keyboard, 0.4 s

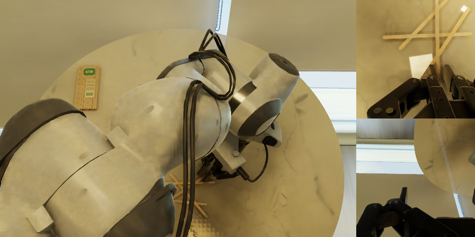R 361 582 343, -1 89 45, -100 -1 -1, 88. L 63 939 402, -39 88 -27, -57 -1 82, 17. Camera 958, 0 86 51, 100 0 0

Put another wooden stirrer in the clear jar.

L> s1
